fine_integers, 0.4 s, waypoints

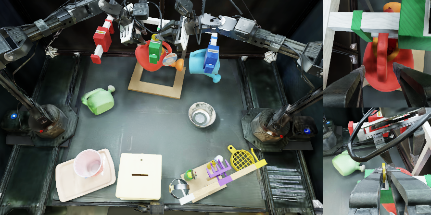R 233 12 327, 17 92 -35, 98 -18 0, 3. L 297 69 254, 15 -62 -77, -98 1 -21, 39. Camera -317 -1 840, 45 -1 -89, 2 -100 2
23306,1199,32741,-16205,-13536,-11327,276,29673,6885,25400,18139,-19732,8544,3901

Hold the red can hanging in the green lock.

23317,1200,32775,-16192,-13461,-11296,0,29493,5682,23600,18047,-19836,8440,4000
